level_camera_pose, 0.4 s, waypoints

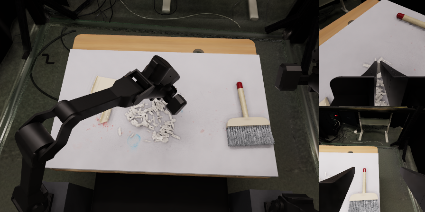R 378 521 338, 1 63 78, 100 -1 -1, 86. L 52 732 391, 55 73 41, 60 0 -80, 4. Camera 814, 0 91 40, 100 0 0
R594630335501563578600499499086 L513683348555573541560500420004

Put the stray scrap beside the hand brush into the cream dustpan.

L476682354547576545570499428000
